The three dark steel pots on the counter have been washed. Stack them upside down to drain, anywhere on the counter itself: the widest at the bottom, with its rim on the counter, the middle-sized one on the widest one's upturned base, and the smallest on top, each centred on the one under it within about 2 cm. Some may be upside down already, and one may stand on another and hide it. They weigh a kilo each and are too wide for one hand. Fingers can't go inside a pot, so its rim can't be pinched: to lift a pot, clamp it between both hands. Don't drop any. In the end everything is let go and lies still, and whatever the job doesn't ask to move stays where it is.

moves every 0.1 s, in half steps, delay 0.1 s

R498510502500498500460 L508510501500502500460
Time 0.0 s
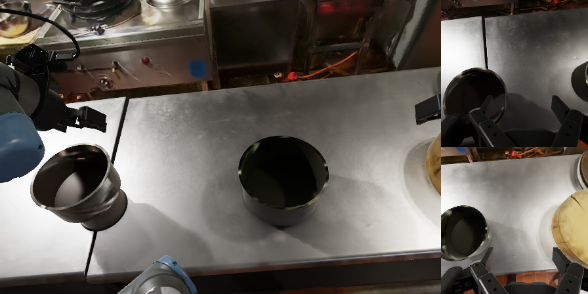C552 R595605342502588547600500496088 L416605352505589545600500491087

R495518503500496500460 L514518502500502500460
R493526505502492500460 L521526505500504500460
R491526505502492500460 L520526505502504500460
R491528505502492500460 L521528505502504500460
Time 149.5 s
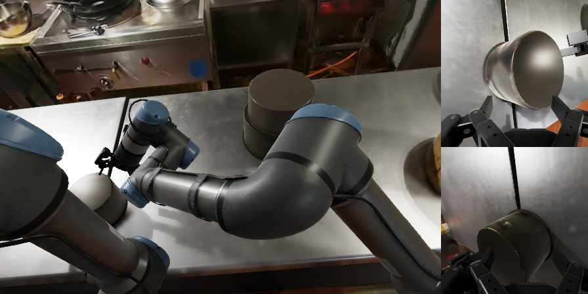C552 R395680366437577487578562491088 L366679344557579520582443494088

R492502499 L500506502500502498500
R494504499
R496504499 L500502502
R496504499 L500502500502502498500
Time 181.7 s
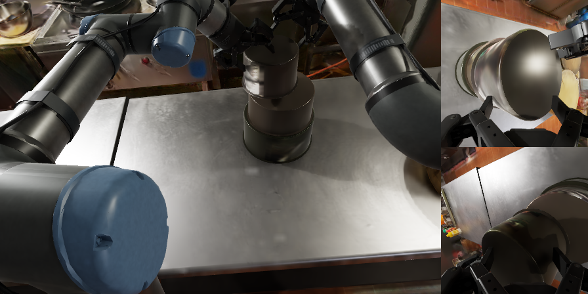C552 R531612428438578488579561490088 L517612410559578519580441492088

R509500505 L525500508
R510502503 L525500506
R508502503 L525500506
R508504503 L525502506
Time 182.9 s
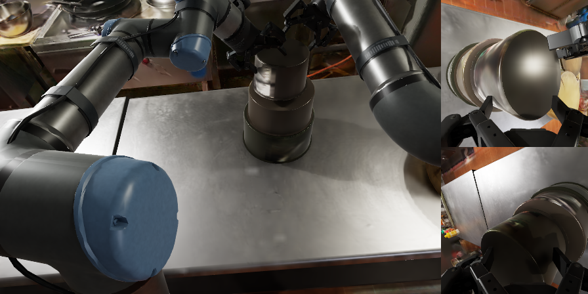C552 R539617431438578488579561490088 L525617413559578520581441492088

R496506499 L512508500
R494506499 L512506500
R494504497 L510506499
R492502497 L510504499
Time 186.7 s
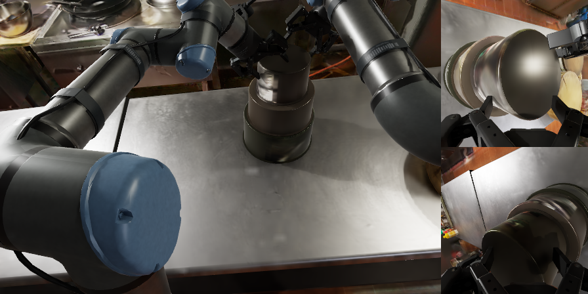C552 R541622432438578488579561490088 L526622413559578519580441492088

R492496497 L504494499
R492496497 L504494499
R496496499 L500494498
R500494500 L497494495
R508494501 L489494494
R518496503 L481494493
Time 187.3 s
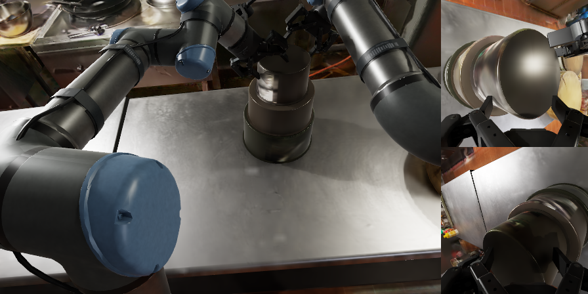C552 R540622432438577488578561490088 L526622413560578519580441491088

R526496504 L473496490
R528494502 L470494486
R528494502 L470494486
R529492498 L469490488
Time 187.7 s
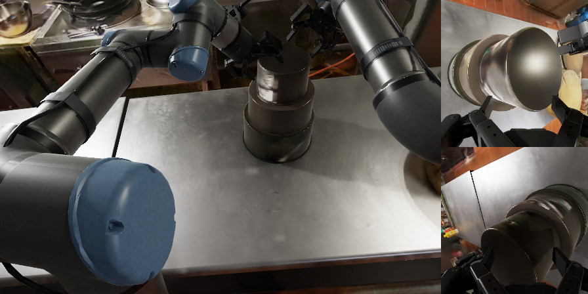C552 R545621432438577488578561490088 L522621411560578520580441491088

R527490494 L472488486
R528488490 L470486484
R526484488 L470488484
R520486491 L479492489
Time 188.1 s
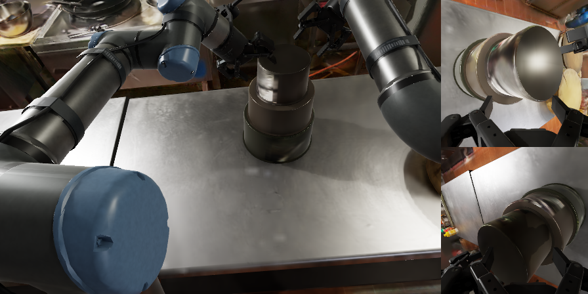C552 R549620431438577487578561490088 L517619409560578520580441491088

R516484486 L483488490
R515484482 L484486488
R518478474 L478480485
R518478474 L478482483
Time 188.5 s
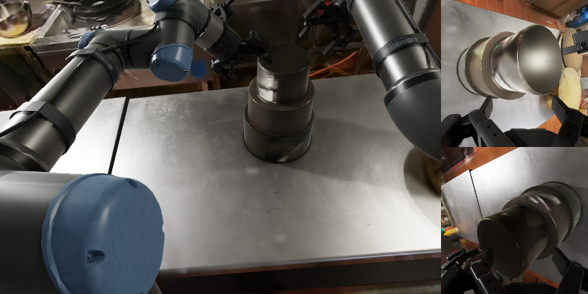C552 R552618429438577487578562490088 L514617407560578520580441491088

R518478474 L480482483
R517482478 L482484485
R513482478 L484484488
R510480475 L486482488
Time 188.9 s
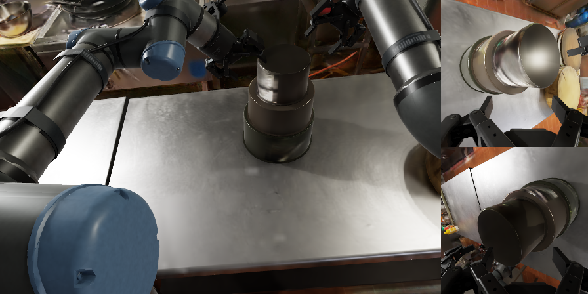C552 R555615425438577487578562490088 L511614404560578520580441491088

R508478471 L488482486
R508478471 L488480486
R510478471 L488480486
R510478471 L488480486
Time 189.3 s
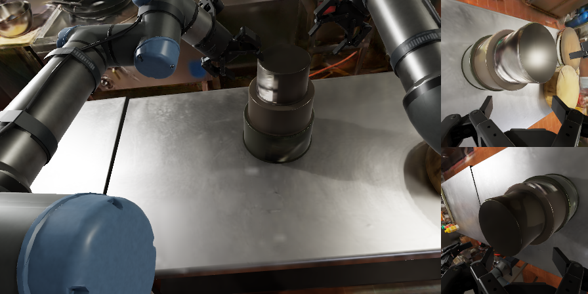C552 R556612420438577487578562490088 L509611402560578520580441491088

R510478469 L490480486
R508478469 L490480488
R505484479 L491486493
R503492490 L494490497
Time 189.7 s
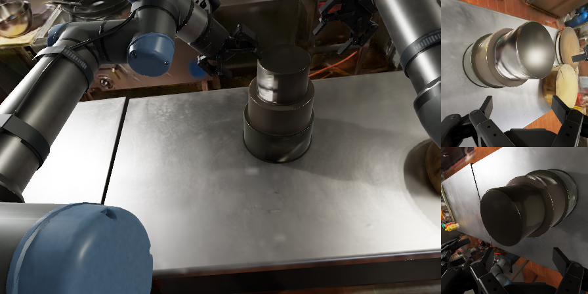C552 R558608416438577488578562490088 L507608399560578519580441491088

L498496500
hold
hold
hold
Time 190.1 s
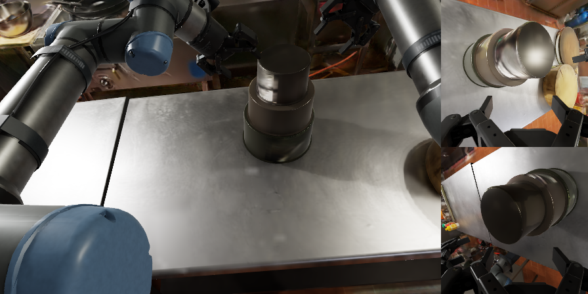C552 R558608415438577488578562490088 L507608399560578519580441491088

hold
hold
hold
hold
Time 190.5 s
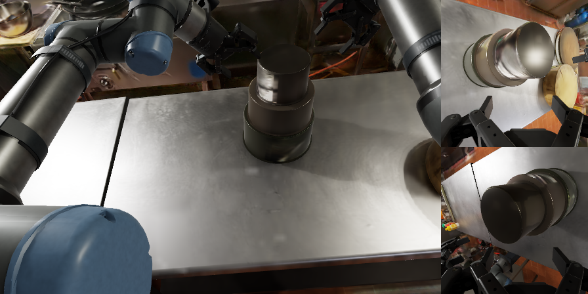C552 R558608415438577488578562490088 L506608399560578520580441491088

hold
hold
hold
hold
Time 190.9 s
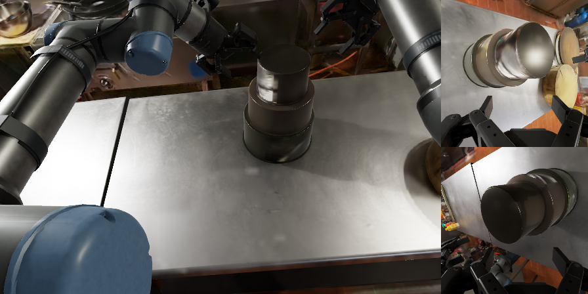C552 R558608415438577488578562490088 L506608399560578520580441491088

done
